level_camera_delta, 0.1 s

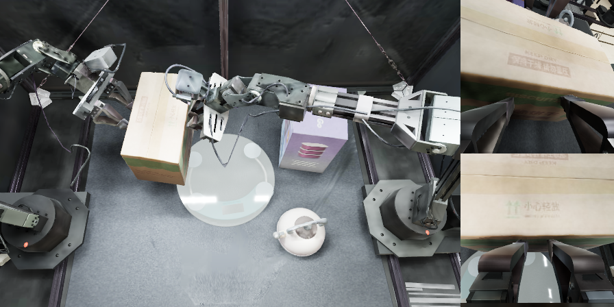R -88 635 370, -68 72 12, 11 -7 99, 21. L -229 634 381, 71 64 -30, -9 -35 -93, 53. Camera 851, 1 91 41, 100 -1 0

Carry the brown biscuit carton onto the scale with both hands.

R513474472501498507501 L552473475501505490500
